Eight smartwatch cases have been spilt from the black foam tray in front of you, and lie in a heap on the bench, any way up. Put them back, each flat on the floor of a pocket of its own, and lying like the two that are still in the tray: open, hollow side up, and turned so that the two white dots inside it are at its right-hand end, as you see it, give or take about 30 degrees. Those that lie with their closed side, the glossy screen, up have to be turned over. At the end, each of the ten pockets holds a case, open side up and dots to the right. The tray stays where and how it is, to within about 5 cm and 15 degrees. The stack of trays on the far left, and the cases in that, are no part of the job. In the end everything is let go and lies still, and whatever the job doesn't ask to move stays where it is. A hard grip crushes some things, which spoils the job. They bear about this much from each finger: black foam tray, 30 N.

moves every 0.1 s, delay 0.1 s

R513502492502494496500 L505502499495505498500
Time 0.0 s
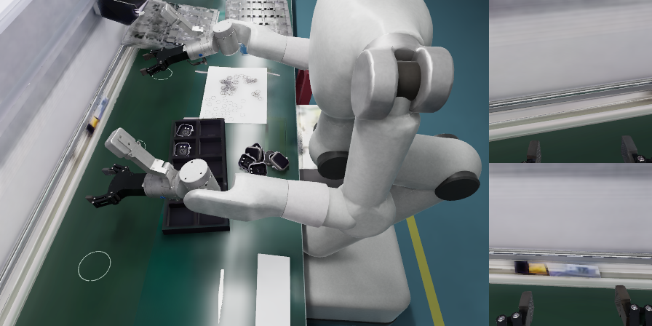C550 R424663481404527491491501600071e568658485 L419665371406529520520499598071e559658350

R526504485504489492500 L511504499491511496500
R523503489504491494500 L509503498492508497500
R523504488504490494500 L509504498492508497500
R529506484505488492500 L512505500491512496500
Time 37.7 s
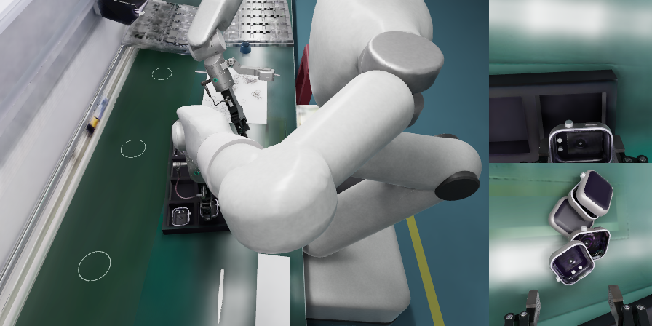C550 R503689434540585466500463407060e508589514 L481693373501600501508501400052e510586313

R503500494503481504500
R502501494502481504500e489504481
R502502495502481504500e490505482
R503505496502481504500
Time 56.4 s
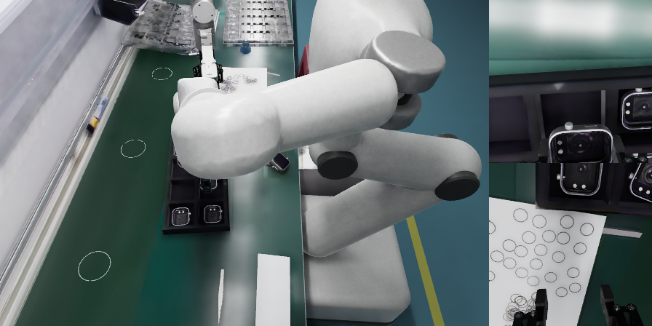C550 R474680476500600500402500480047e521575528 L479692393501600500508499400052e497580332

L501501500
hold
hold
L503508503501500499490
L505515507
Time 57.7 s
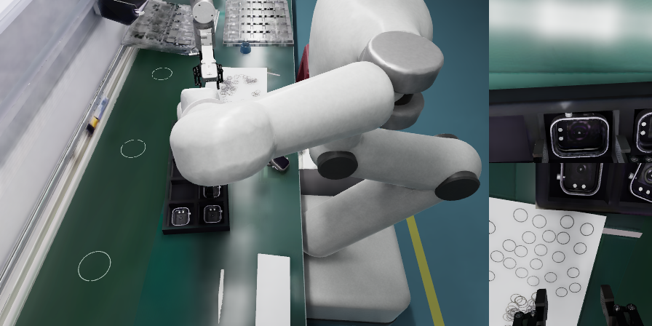C550 R474680476500600500402500480047e521575528 L480699395502600501508500400061e496586334

hold
hold
L500493499
L500484499
L498481500
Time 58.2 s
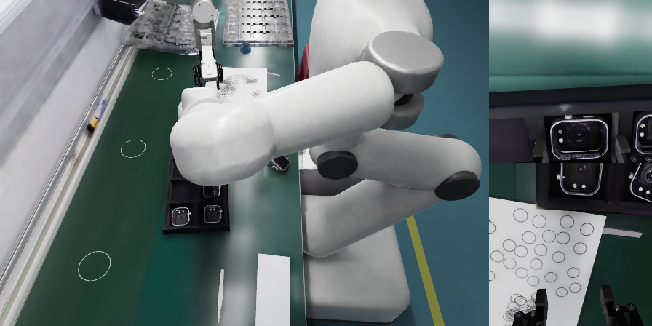C550 R474680476500600500402500480047e521575528 L481697394502600500507500400061e496585333

L498483501e503496493
L499490501e502500495
L499496501
hold
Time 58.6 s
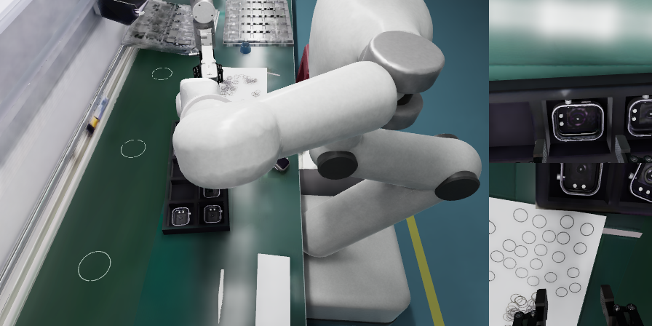C550 R474680476500600500402500480047e521575528 L480693395502600501508500400061e497583332

hold
L512500509500507500506
L524500518500513500506
L524500518500512499500
L523500517501512499500
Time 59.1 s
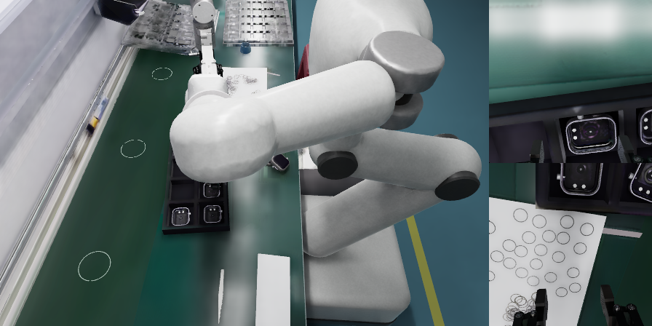C550 R474680476500600500402500480047e521575528 L487693400502600500495500400066e495583335

L526500520501515500500
L524500518501512500500
L523499518500512500500
L526499520500514500500
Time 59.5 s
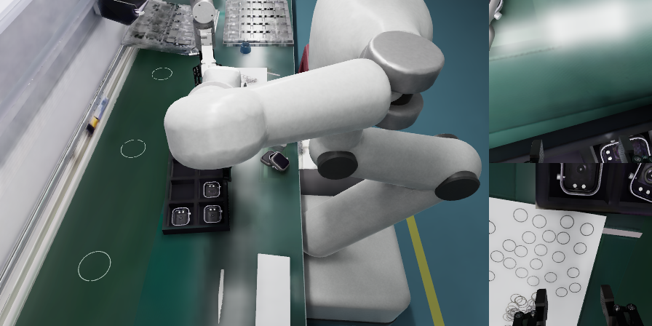C550 R474680476500600500402500480047e521575528 L496693406502600501478501403066e493584341

L523500517501512499500
L523500517501512499500
L526500520500514500500
L524500517500512500500
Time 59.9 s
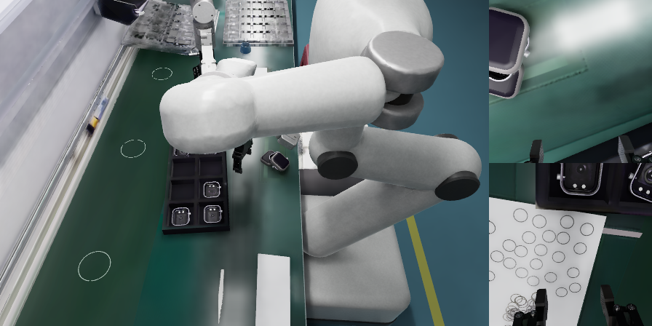C550 R474680476500600500402500480047e521575528 L506693414503600501460502408066e491585348

L522500516501511500500
L522500516501512500500
L522500516500512499500
L514499510500507499500
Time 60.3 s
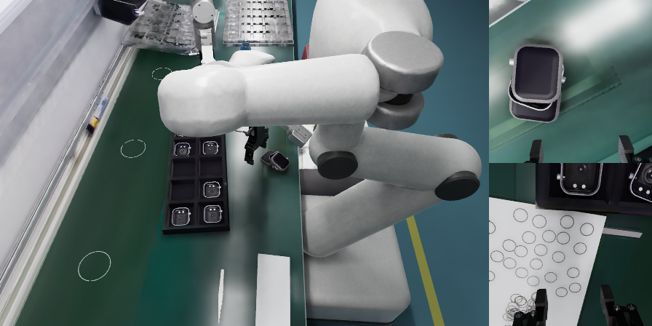C550 R474680476500600500402500480047e521575528 L514693420503600501445502416066e490586356

L510501509500505500500
L510502508500506500500
L510502508500506500500
L507502506500505500500
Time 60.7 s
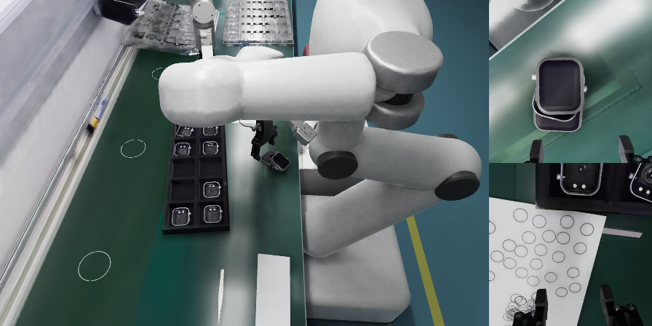C550 R474680476500600500402500480047e521575528 L518694424504600501439503421066e489588361

L506502505500504500500e500509503
L505502505501503500500e500510501
L506502506501503500500
L506501505500504500500
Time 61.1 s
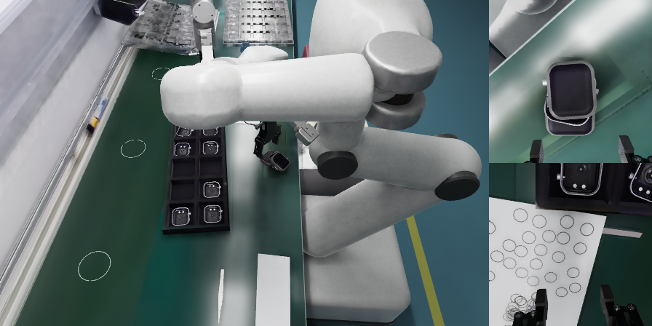C550 R474680476500600500402500480047e521575528 L520694425503600501435503424066e489590363

L504501504
L501500502
hold
hold
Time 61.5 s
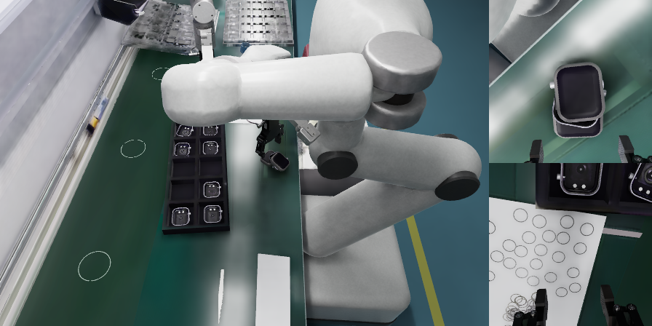C550 R474680476500600500402500480047e521575528 L521695426503600501433503426066e489590364

hold
L510494490497497497491
L519488480494494494491
L514489484496495496493
L505508494
L503525498
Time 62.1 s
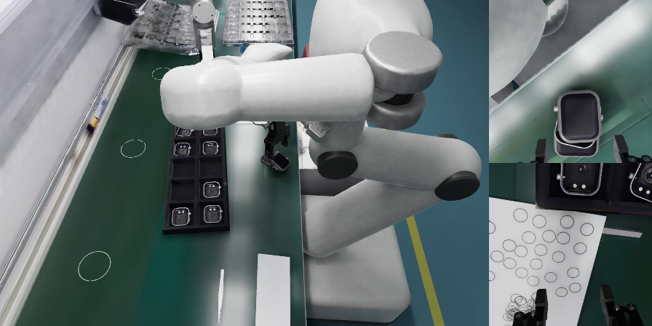C550 R474680476500600500402500480047e521575528 L527692421509600496438502422058e489590362

L504525497
L503518497
L500509499499500500472
L500503499499500500472
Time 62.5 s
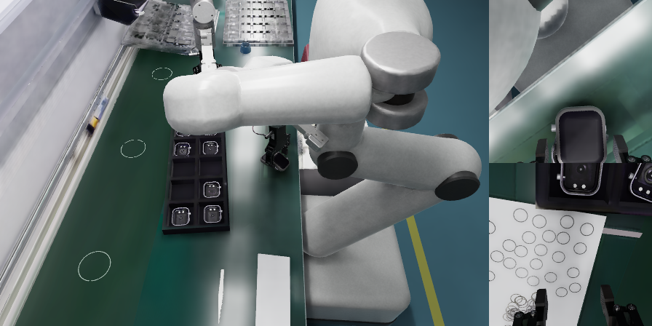C550 R474680476500600500402500480047e521575528 L528700420509599496438502422053e490595363

L500500500500500500481
L500500500500500500487
L500500499500500500487
L500501499500500500487
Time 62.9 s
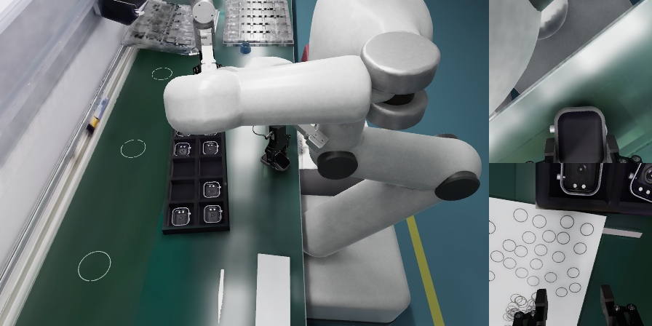C550 R474680476500600500402500480047e521575528 L528700420509599495438502422043e490594363

L499491500
L499482500
L488476504505501501490
L479475507509502502490
L470475509511501503490
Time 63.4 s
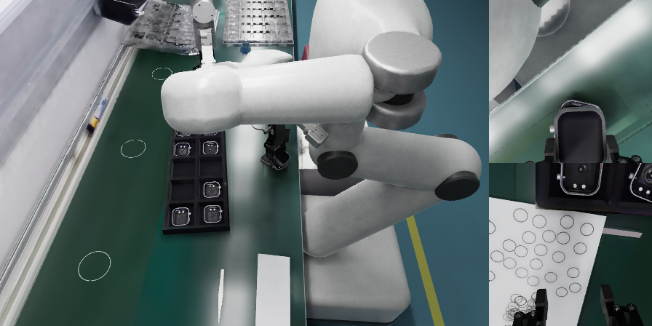C550 R474680476500600500402500480047e521575528 L526694421509600499437505423043e490591360

L468477510512502504490
L479486506508501503490
L493495501e501500491
hold
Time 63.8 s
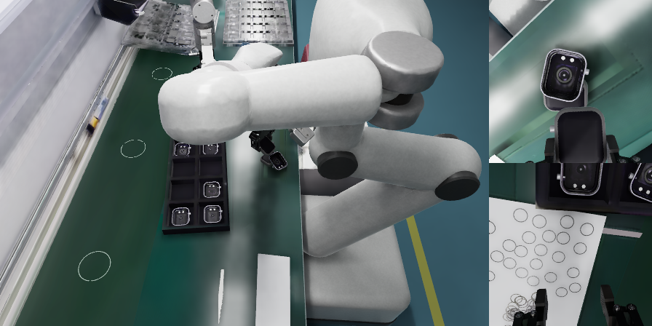C550 R474680476500600500402500480047e521575528 L516687424505599512435512425043e491585351

hold
hold
hold
L493491500508502501490
L486483500516503503490
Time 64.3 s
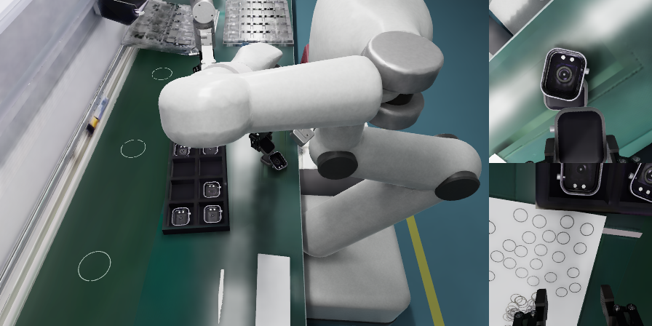C550 R474680476500600500402500480047e522575528 L516686425505599517434516427043e492585345

R500491491495495502521 L481478498518502504490
R500482482489489504521 L482478497518502504490
R498476479486487506514 L481479497518502504490
R498475480485488506500 L481479496518503504490
